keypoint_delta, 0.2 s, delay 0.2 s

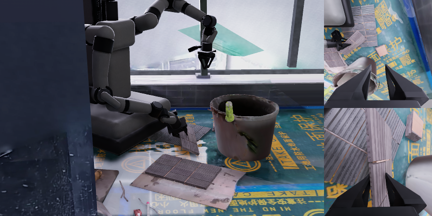R 112 832 1861, 43 82 39, 89 -46 -2, 37. L 245 517 2082, 0 100 -1, 56 1 83, 35. Camera 878, 0 34 94, 100 0 0

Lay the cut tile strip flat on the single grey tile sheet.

R494507501498498500491505501 L500500500498500496503500504
